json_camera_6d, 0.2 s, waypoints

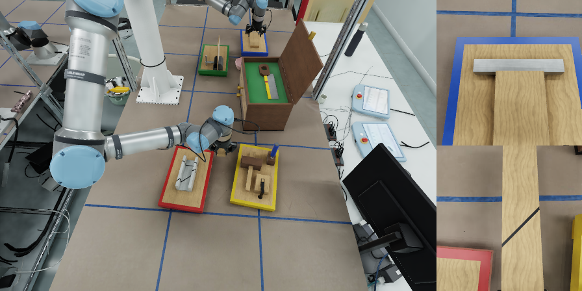R 16 33 1080, -1 47 88, 100 7 -3, 42. L 276 -834 1710, 0 26 97, 100 4 -1, 84. Camera 1006, 1 -57 -82
{"right": {"position": [0.016, 0.033, 1.080], "rotation": [0.074, -0.881, 0.468, 0.997, 0.070, -0.027], "gripper": 0.042}, "left": {"position": [0.276, -0.834, 1.710], "rotation": [0.040, -0.965, 0.260, 0.999, 0.039, -0.010], "gripper": 0.084}}

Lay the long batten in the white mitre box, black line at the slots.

{"right": {"position": [-0.035, 0.095, 0.998], "rotation": [0.098, -0.884, 0.457, 0.995, 0.092, -0.035], "gripper": 0.002}, "left": {"position": [0.276, -0.834, 1.710], "rotation": [0.040, -0.965, 0.259, 0.999, 0.039, -0.010], "gripper": 0.084}}
